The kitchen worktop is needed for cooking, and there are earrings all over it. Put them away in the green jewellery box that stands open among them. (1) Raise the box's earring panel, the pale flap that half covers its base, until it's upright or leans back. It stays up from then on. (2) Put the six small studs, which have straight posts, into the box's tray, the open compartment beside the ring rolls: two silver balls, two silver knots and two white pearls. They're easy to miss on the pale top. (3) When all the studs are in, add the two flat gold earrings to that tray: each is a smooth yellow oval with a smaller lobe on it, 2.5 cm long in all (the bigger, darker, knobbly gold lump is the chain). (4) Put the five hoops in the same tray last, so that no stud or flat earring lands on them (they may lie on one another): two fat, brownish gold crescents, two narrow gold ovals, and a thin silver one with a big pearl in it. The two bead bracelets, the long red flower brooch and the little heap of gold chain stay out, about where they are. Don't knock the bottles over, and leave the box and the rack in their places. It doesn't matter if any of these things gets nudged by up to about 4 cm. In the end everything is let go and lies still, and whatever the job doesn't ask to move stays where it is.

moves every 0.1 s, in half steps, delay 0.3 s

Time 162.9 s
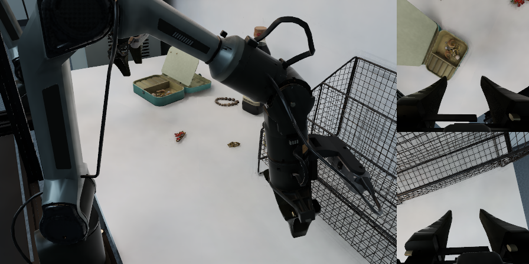C532 R537607359519598503514500401059 L452600499519598505468511406069

L513480500502498491500
L513480500502498491500
L513480500502498491500
L513480502502498491500
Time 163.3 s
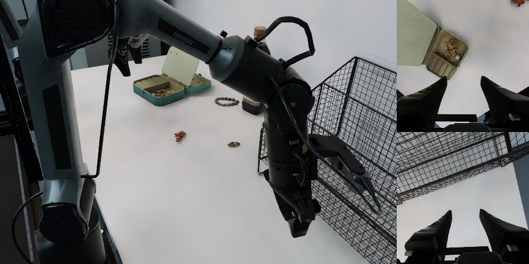C532 R537607359519598503514500401059 L452600499519598505468511406069

L513480502502498491500
L513480500502498491500
L513480500502498491500
L513480500502498491500
L513480502502498491500
done
